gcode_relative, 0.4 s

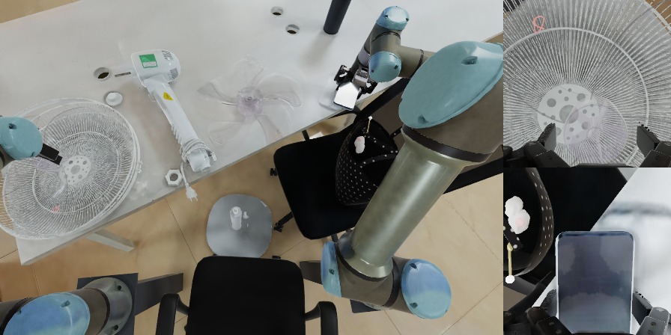R 666 -458 8, 1 0 -100, 49 87 0, 81. L 411 544 108, 0 0 -100, 28 96 0, 88. Camera 92 2 767, 35 -7 -93, -9 -100 4

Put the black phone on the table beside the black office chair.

T1 G91 G1 X1.0 Y1.7 Z18.7 A0.0 B0.0 C0.0 S41.0
T2 G91 G1 X3.5 Y-1.4 Z19.4 A0.0 B-0.1 C0.0 S86.1
